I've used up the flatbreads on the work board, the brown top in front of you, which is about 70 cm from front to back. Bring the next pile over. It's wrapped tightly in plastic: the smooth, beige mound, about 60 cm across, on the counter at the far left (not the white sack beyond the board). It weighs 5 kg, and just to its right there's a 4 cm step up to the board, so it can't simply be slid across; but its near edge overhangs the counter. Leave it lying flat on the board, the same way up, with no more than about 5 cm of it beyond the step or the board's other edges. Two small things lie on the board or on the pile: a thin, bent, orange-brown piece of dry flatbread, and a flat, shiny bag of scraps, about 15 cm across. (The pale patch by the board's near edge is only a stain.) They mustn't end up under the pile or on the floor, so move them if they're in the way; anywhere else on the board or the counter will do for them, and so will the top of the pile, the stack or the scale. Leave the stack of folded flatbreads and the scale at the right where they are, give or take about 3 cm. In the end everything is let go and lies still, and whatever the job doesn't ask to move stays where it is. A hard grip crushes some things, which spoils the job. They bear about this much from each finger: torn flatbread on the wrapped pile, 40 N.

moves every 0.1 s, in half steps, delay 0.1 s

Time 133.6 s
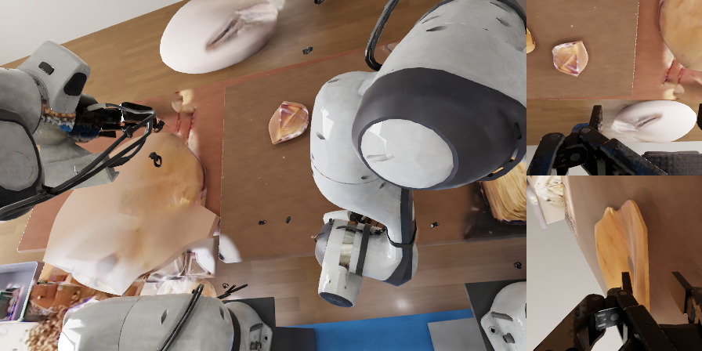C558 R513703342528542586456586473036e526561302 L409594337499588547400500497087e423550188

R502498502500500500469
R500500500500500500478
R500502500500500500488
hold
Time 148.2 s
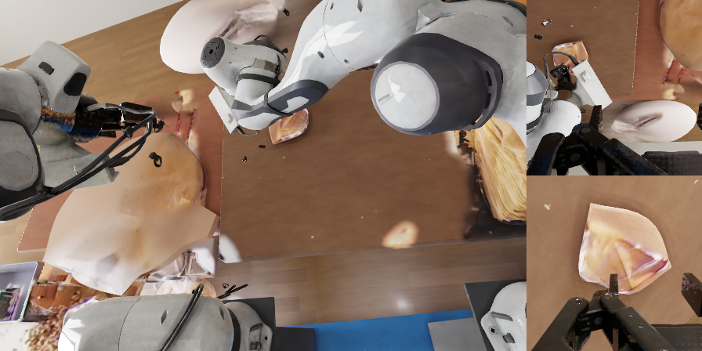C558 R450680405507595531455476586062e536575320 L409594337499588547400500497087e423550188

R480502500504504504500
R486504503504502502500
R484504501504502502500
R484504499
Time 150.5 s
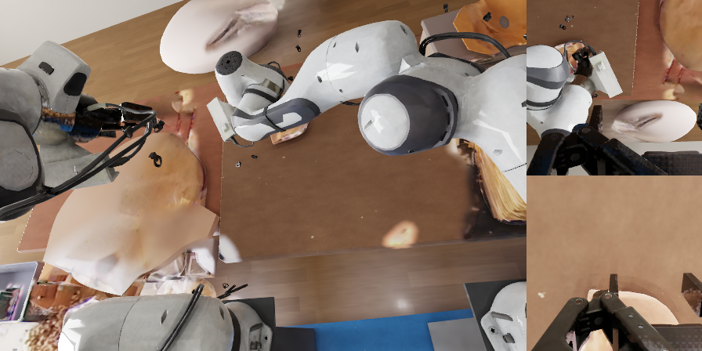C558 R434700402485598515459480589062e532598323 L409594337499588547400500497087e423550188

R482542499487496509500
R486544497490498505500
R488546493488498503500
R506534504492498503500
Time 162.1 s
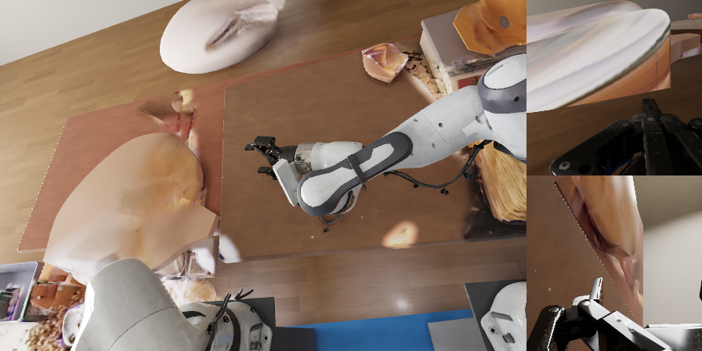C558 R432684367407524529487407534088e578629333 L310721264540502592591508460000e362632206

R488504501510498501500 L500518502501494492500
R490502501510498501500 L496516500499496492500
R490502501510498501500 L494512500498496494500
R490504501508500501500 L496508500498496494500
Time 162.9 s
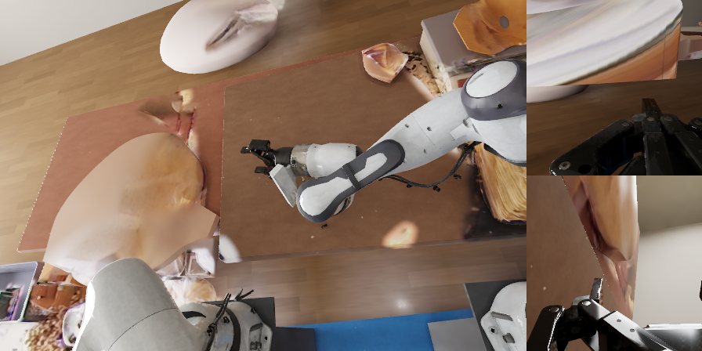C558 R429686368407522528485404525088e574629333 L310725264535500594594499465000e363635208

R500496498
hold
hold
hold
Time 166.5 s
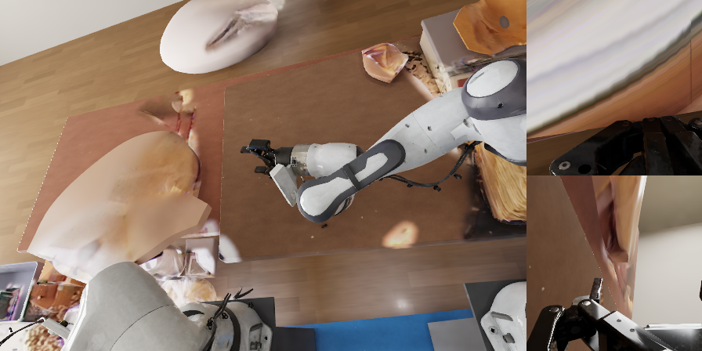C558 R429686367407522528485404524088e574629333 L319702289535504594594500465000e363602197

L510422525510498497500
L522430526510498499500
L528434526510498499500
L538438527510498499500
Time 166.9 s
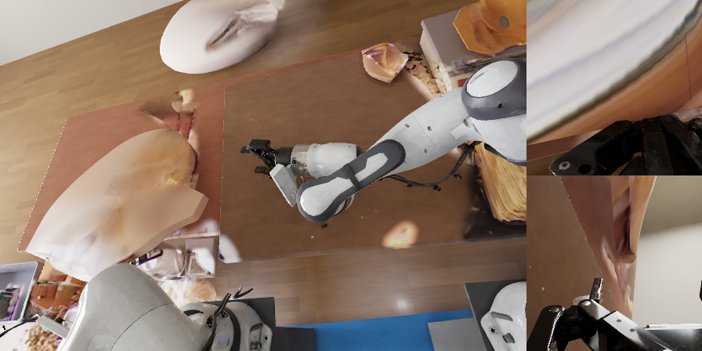C558 R429686367407522528485404524088e574629333 L323695291533504594594500467000e365595195

L544442527508498499500
L552446528508496499500
L556448528510496499500e534472475
L560454529510496499500e534482473
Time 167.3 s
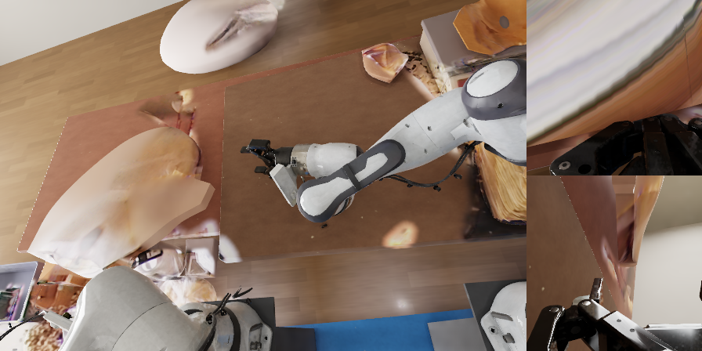C558 R429686367407522528485404524088e574629333 L333691294531504595595500469000e369589192

L558458526510496499500
L558460526508496499500
L560458529510496499500
L560458529510496499500
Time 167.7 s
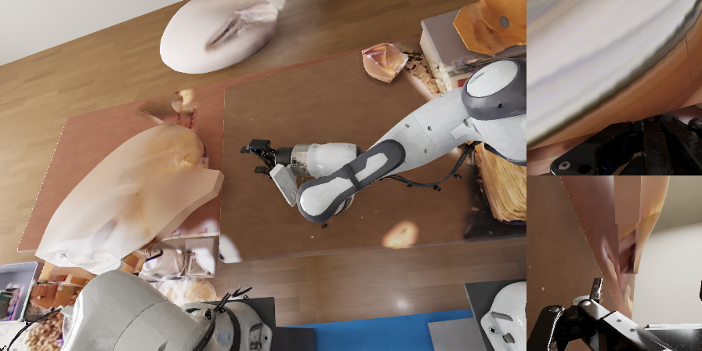C558 R429686367407522528485404524088e574629333 L346691298527504596596499473000e374587188

L560460529510496499500
L554460526510496501500
L546460524510496501500
L531458518510498499500
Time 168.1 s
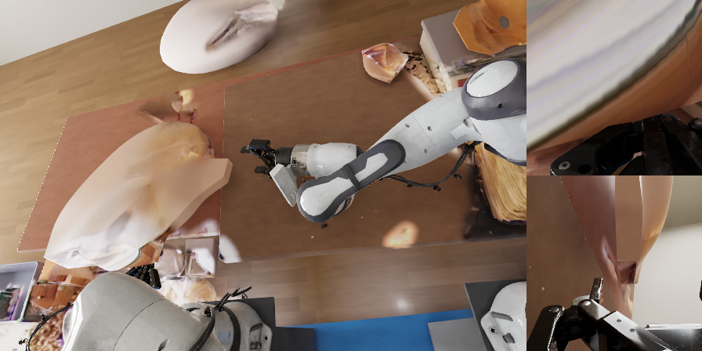C558 R429686367407522528485404524088e574629333 L357691303524504597597500476000e377586186

L525460514510500499500
L523460514512500499500
L525460514512500499500e521500484
L519460511512498499500e523500484
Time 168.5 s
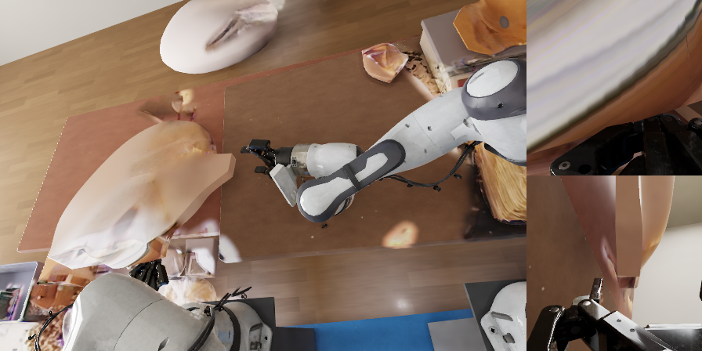C558 R429686367407522528485404524088e574629333 L362691306522504597597499478000e378586185

L513460509510498501500
L513460509510500501500
L517458511512502499500
L515460509512500499500
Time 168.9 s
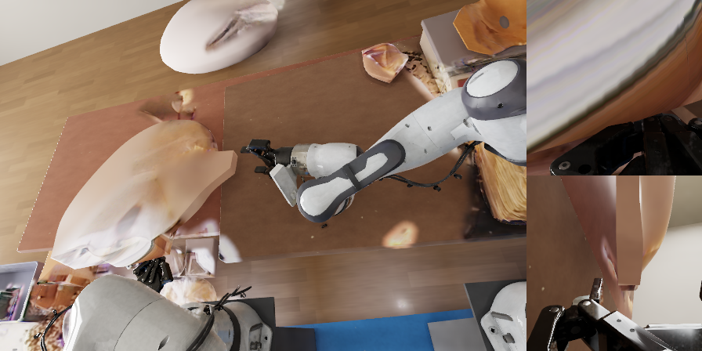C558 R429686367407522528485404524088e574629333 L365690307521505598598500479000e379588184

L511462509512500499500
L511462509510500499500
L508460507510500499500
L506460506512500501500
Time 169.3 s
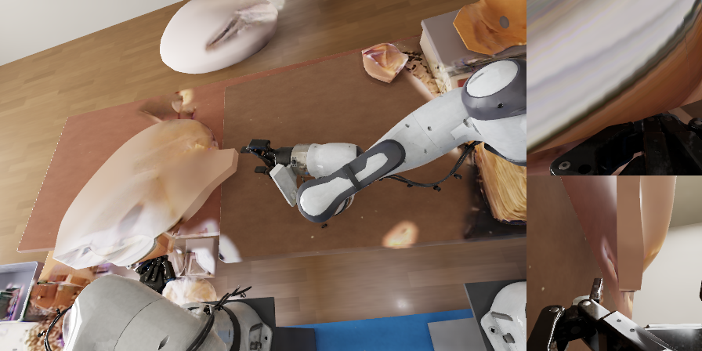C558 R429686367407522528485404524088e574629333 L367691308521504598598499479000e379588183

L504460504512502501500
L504460504512502499500
L504460504512502499500
L504460504512502499500
L504460504512502499500
L504460504512502499500
R479502514 L504460504512502499500
R456504527 L504462504510502499500
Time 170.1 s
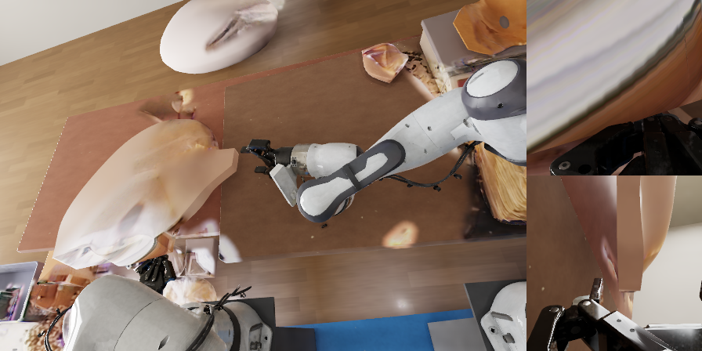C558 R428686368407522528485404525088e572629332 L367690308520504598598500480000e380588183

R439506535500500498500 L504462504510502499500
R441506534 L504462504510502499500
R470504520 L504460504512502499500
R477510514 L504460504512502499500
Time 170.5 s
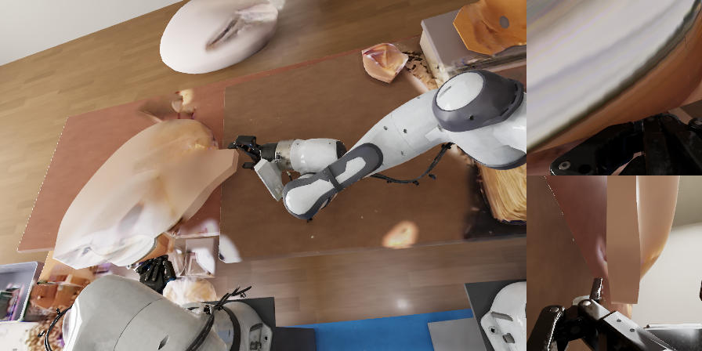C558 R418686374407522528485404524088e561629331 L367690308520504598598500480000e380588183

R473512508 L504460504512502499500
R473508508 L506462504510502499500
R475508508 L506462504510502499500
R483508509 L506462506510502499500
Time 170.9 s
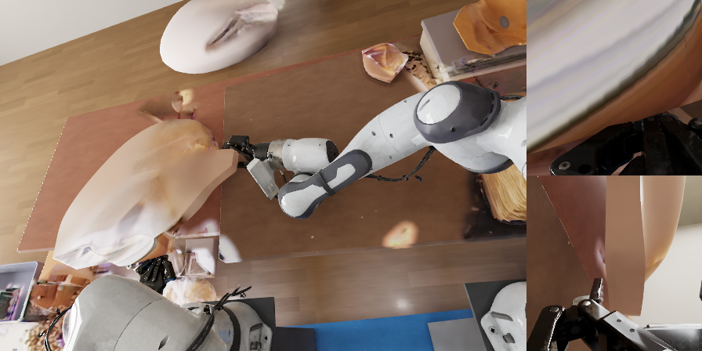C558 R412688375407522528484404524088e554629329 L367690308520504598598499480000e380588183

R483510511 L504460506512502499500
R479508506 L504460506512502499500
R490506503 L504460504512502499500
R494506506 L504460504512502501500
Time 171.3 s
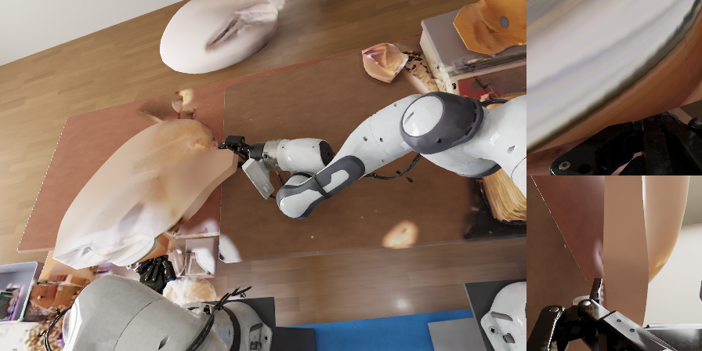C558 R409689377407522528485404524088e549630327 L367690308520504598598499480000e380588183

R494506506 L504460504512502501500
R488506505 L504462504512502499500
R486508505 L504462504510502499500
R492506503 L504462504510502499500
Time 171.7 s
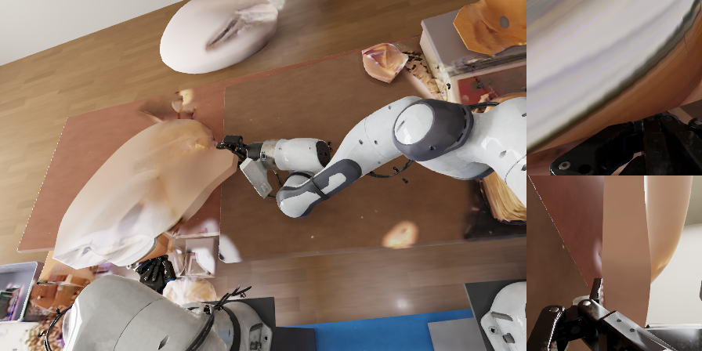C558 R407689377407522528485404524088e546630326 L367690308520504598598500479000e380588183

R498506504 L506460506510502499500
R502504502 L506460506512502499500
R502504500500500498460 L506460506512502499500
R502504500500500498460 L504460504512502499500
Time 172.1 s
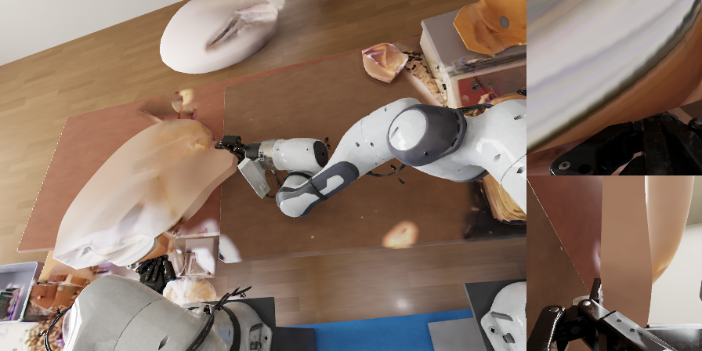C558 R406690378407522528484404524087e544630325 L367690308521504598598500479000e380588183

R502504502500502498460 L504462504512502499500
R502502500500502500460 L504462504512502499500
R500504500500500500460e506504500 L504462504510502499500
R500502502500500500460 L504462506510502499500
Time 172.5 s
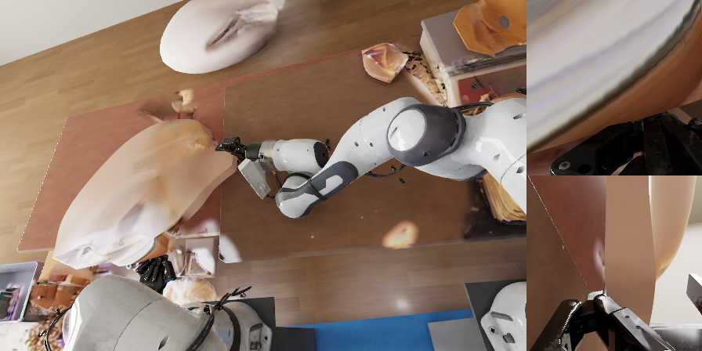C558 R406690378407522529484404524069e544630325 L367690308521504598598500479000e380588183

R500502502500500498460 L504462506510502501500
R500504502498500498460 L504462506510502501500
L504462504510502499500
R498504500 L504464504510500499500
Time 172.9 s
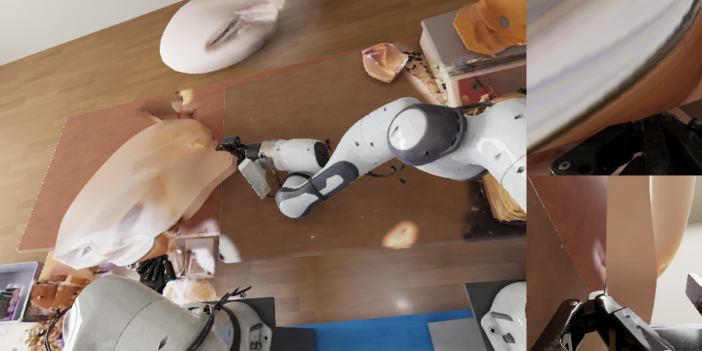C558 R406689378407522529484404524068e544630325 L367690308521504598598500479000e380588183

R498504500 L504464504510500499500
R498504500 L504464504510500499500
R498504500 L504464504512502501500
R498504500 L504464504512502501500
R498504500 L504464504510502499500
R498504500 L504464504510502499500
R498504500 L504464504510502499500
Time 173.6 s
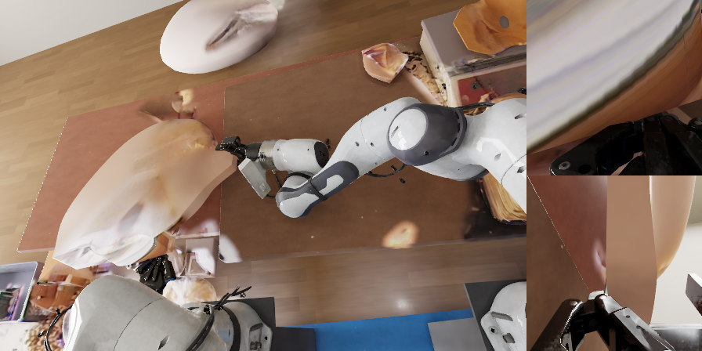C558 R406689378407522529484404524068e544630325 L367690308521504598598500479000e380588183

R498504500 L504464504510502499500
R498504500 L504464504510502499500
R498504500 L504464504510502499500
R496496498504500496490 L504474504510502501500
R496488494509498493490 L504484504510502501500
R493482489511498491490 L504496506510502501500
R491480485511496493490 L501504508510500501500
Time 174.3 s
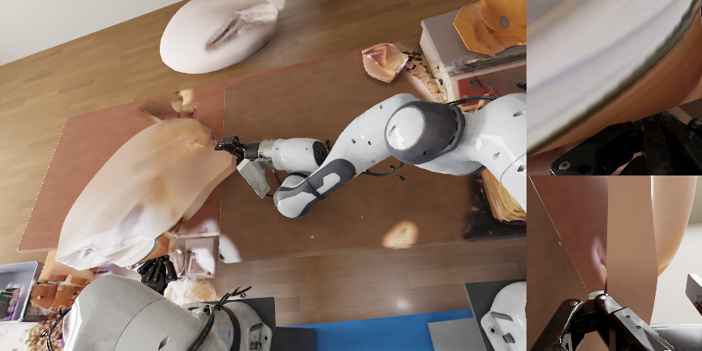C558 R406688378407524529482404520068e543627325 L367692307521504598598499479000e379589183

R493484485510498495490 L503504510510502501500
R491482485510498495490 L503504510510502501500
R489478487510498495490 L502504506510504501500
R485474487510498495490 L500504506508504501500
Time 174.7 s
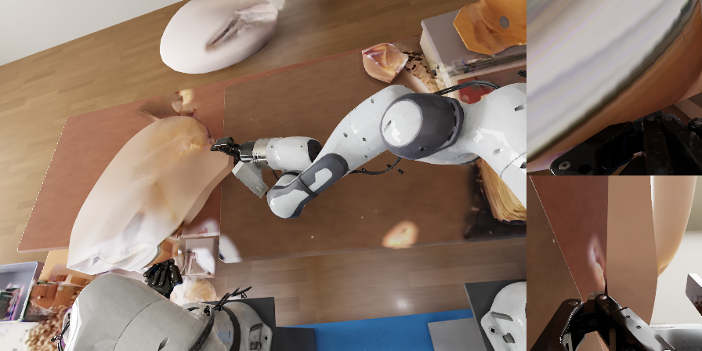C558 R405686377409527530476404512068e541620326 L367698306520502598598499480000e378595183

R481474487512496495490 L500518502
R479470484512496495490 L498526500e502536496
R481472485508496495490 L496526502e506544494
R485474483506498494490 L492526501
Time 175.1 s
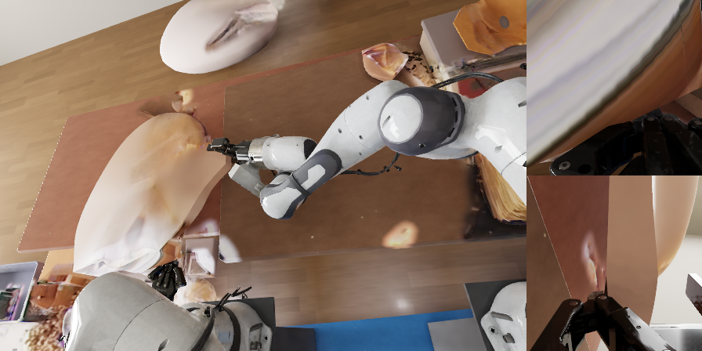C558 R404683376409528532472404504069e540616327 L368703305521501598598500479000e377600183

R487472483506496496490 L496528502
R487474487504496498490 L500518502
R485478491 L500512504
R482480495 L498514502
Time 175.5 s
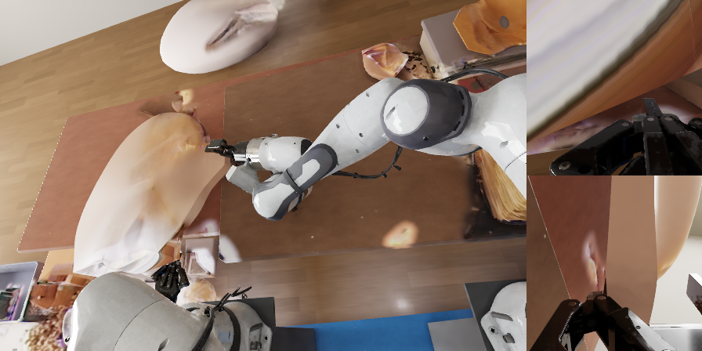C558 R403682375410530532469405502070e541614327 L368707306521500598598500479000e377606183

R480480494 L498518502
R480478494 L502518506
R483478493 L502516506
R485476491 L500516504
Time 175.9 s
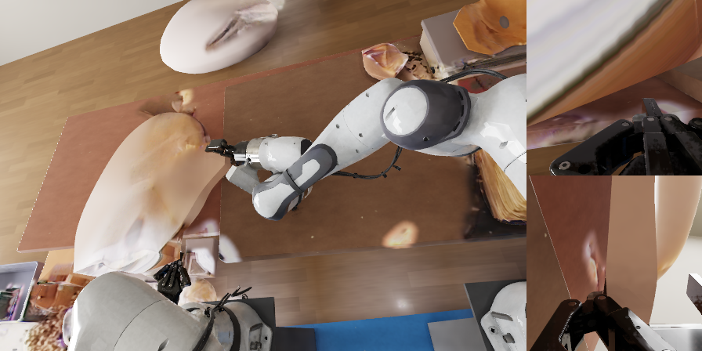C558 R403682375410530533469405502070e541615327 L368710306521500598598500479000e377608184

R485476491 L500512506
R485476491 L500506504
R485476491 L500502504
R485476491 L498502504
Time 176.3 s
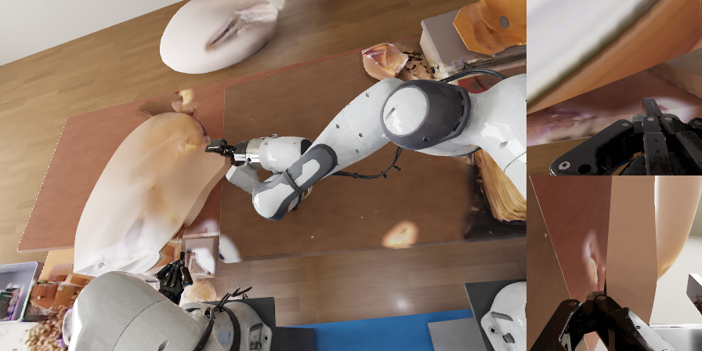C558 R403682375410530533469405502070e541615327 L368712307521500598598500479000e376610184

R483476493 L500502504
R500500500500500500490 L500500500
hold
R498496500
R494480502
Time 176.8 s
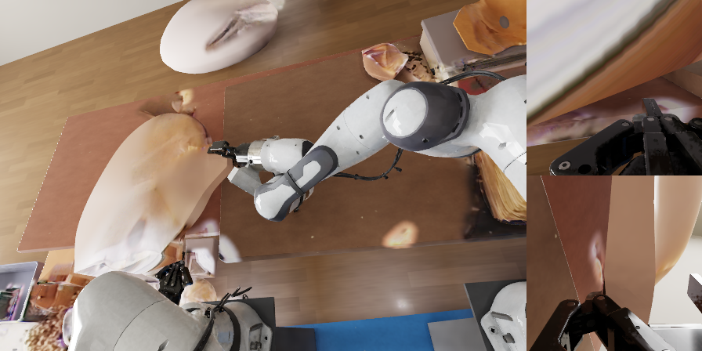C558 R404685375411531533468405503071e541616327 L368712307521500598598500479000e376610184

R492474503
R492476501
R492476501
R492476501
R492478501
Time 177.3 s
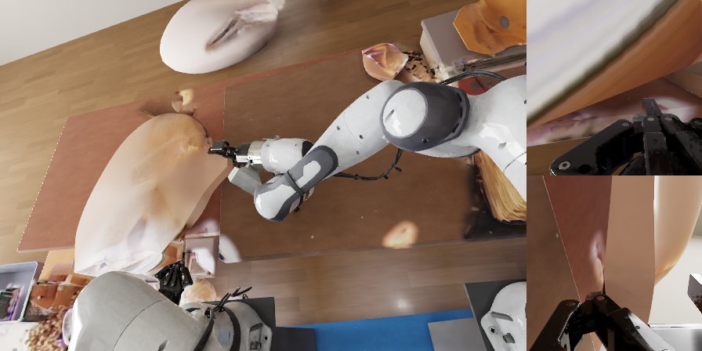C558 R404685375411532532468405503071e541616327 L368712307521500598598500479000e376610184

R494480500
R494480500
R494480500
R494480500
R494480500 L502500470500506500500
R494480500 L505500440500514498500
R494480500 L503500434500514498500
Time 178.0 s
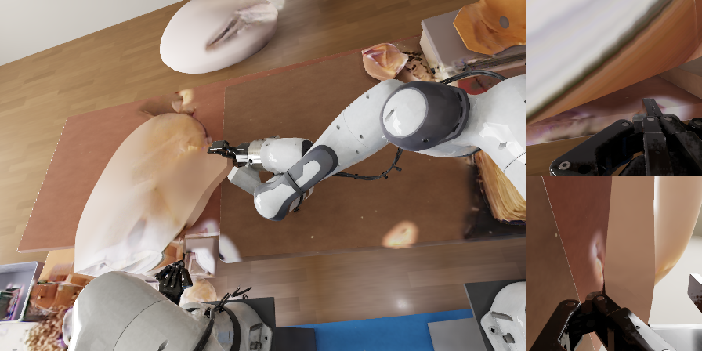C558 R404685375411532532468405503071e541615327 L368712304524500597597500476000e376609184

R494480500 L498502442500514502500
R494480500 L500506446500514502500e506494494
R494480500 L498504452500512502500e513500491
R494480500 L469504466501508510500
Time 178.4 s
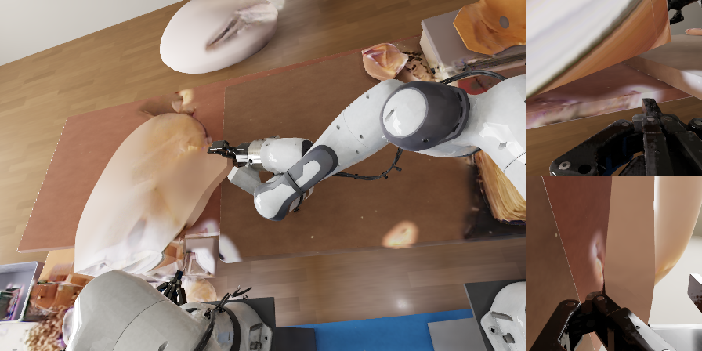C558 R404685375411532532468405503071e541615327 L368712291534501594594501466000e376604185

R494480500 L447508482501506518500
R494480500 L445512488499506516500
R494480500 L446512492499506516500e494516506
R494480500 L442512496500502520500e502520500
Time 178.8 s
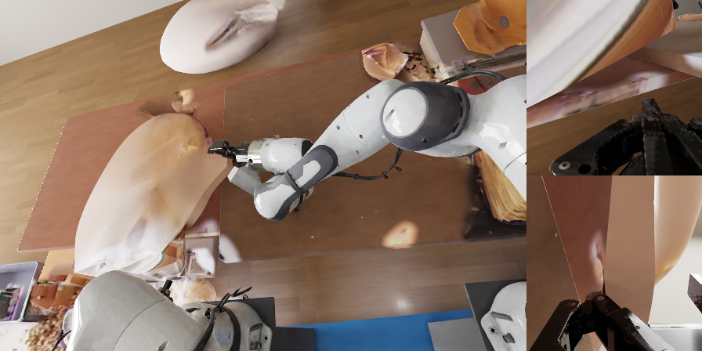C558 R404685375411532532468405503071e541615327 L358713286538505592592511461000e375604185

R494480500 L426512492500502522500
R494480500 L460508497499502512500
R494480500 L460508501499504512500
R494480500 L444510498501502518500
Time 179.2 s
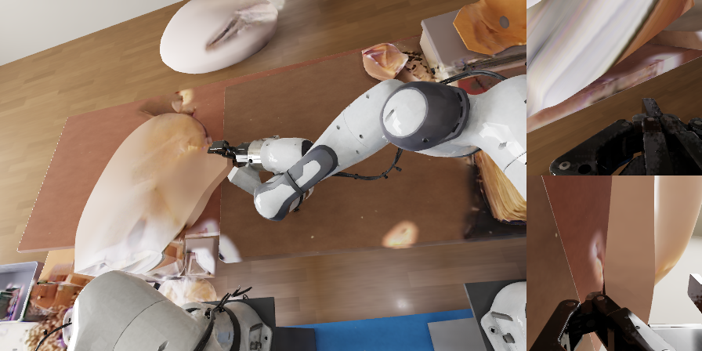C558 R404685375411532532467405503071e541615327 L347715284539511591589522460000e374607186

R494480500 L424512492500504522500
R494480500 L458508499501504512500
R494480500 L460512501501502512500
R494480500 L446512496501502518500
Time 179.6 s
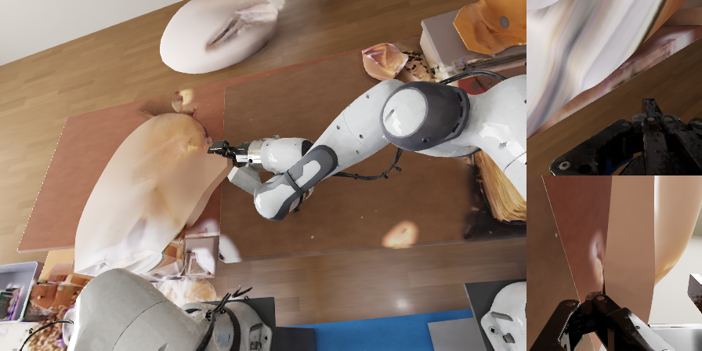C558 R404685375411532532467405503071e541615327 L336717283540516590584533457000e371608189

R494480500 L425512490498502522500
R494480500 L456506501499504512500
R494480500 L460510503501504512500
R494480500 L446514496503502518500
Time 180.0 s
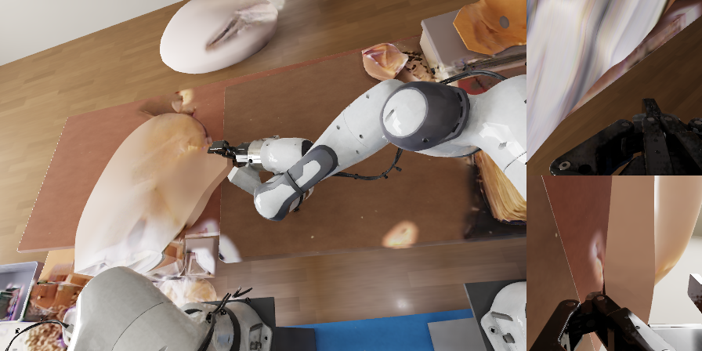C558 R404685375411532532467405503071e541615327 L325718282539521590579543455000e368610192

R494480500 L425514490500502522500e471512532
R494480500 L458508499499504512500e472498530
R494480500 L458508503499504512500
R494480500 L444510498500502520500
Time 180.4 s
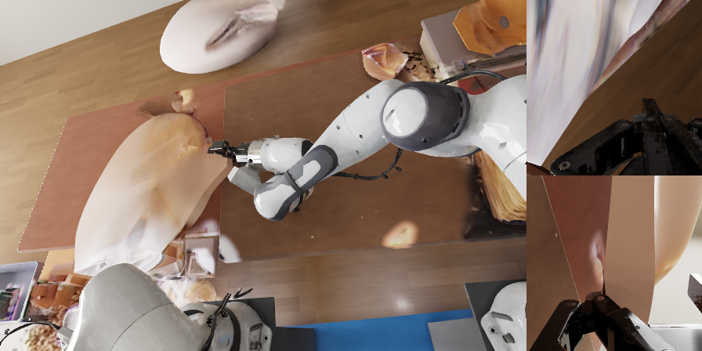C558 R404685375411532532467405503071e541615327 L314720281538527589572552453000e364612196

R494480500 L427512490500502522500
R494480500 L460510499501504512500
R494480500 L458512503501504512500
R494480500 L442512496500502520500e475512538
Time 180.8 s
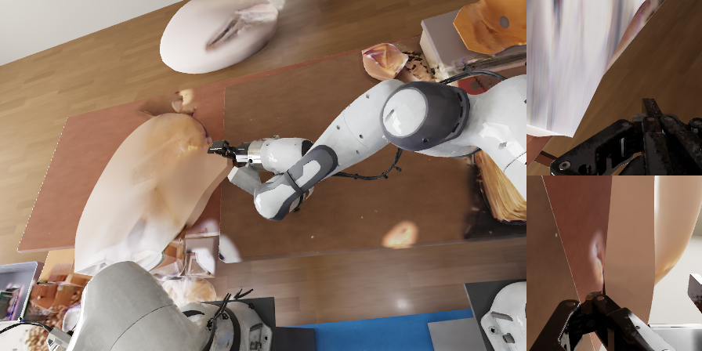C558 R404685375411532532467405503071e541615327 L302722280536531588563561452000e360615201

R494480500 L425512490498502522500e470514548
R494480500 L456506503499504512500
R494480500 L457510507501504512500
R494480500 L446514502503502518500
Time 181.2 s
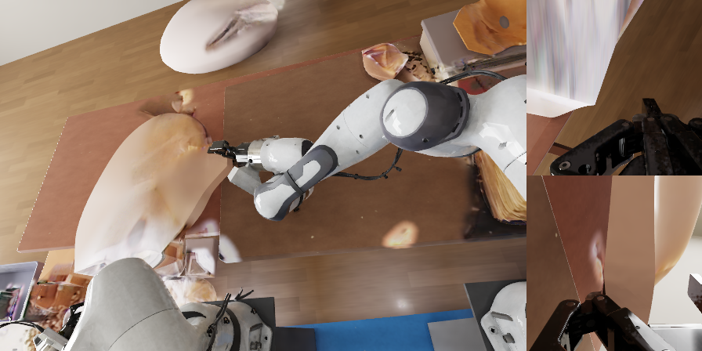C558 R404685375411532532467405503071e541615327 L291724279534537586554568450000e356618209

R494480500 L440514499501502518500
R494480500 L452510526499504512500
R494480500 L456512545499502510500e477520562
R494480500 L469516560502500506500e479518563
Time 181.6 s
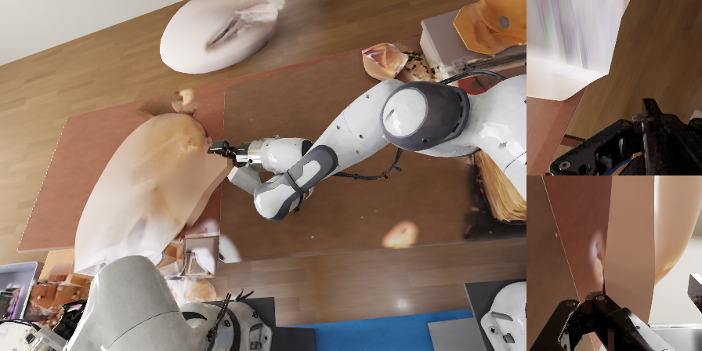C558 R404685375411532532467405503071e541615327 L280726281531540586546573449000e354624216

R494480500 L479512571
R494480500 L491508543
R494480500 L490508531
R494480500 L489504533
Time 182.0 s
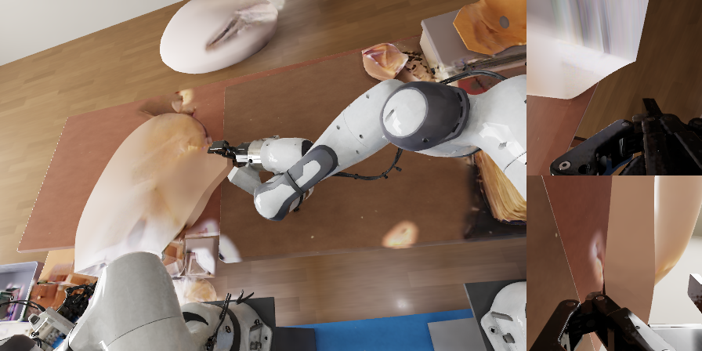C558 R404685375411532532467405503071e541615327 L276728292531541586544574449000e351626226

R494480500 L490506549
R494480500 L491508535e491504537
R494480500 L492504519e494500528
R494480500 L495502516
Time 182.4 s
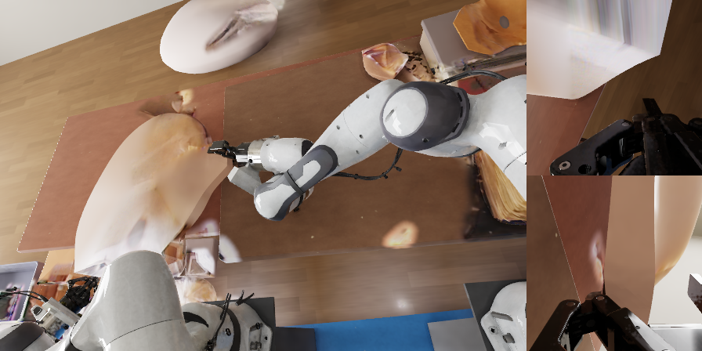C558 R404685375411532532467405503071e541615327 L275729299530540586545574450000e350629231

R494480500 L496504524
R494480500 L496506522
R494480500 L495504518
R494480500 L495502518
